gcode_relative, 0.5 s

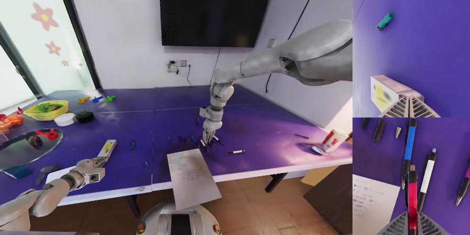R 427 -167 87, 5 3 -100, 49 -87 0, 9. L 336 442 22, 85 2 -52, -52 -1 -85, 0. Base. Camera -113 27 610, 84 0 -55, 0 -100 1

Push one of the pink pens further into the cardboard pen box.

T1 G91 G1 X-14.9 Y43.0 Z11.6 A0.3 B-0.8 C15.8 S0.0
T2 G91 G1 X-2.4 Y2.2 Z1.9 A0.0 B0.2 C0.2 S0.0
